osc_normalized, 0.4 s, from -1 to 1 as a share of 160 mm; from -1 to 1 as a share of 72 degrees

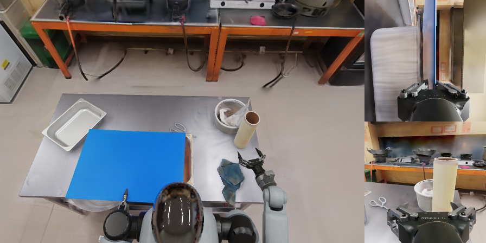R 422 -358 222, 94 22 -28, 23 -97 1, 102. L 193 284 179, 100 -1 2, -2 0 100, 10. Camera -94 -15 1304, 54 2 -84, 2 -100 0

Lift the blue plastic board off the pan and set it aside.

[0.000, 0.000, 0.000, 0.000, 0.000, 0.000, -1.00, -0.004, -0.007, -0.091, 0.006, 0.003, 0.004, 1.00]
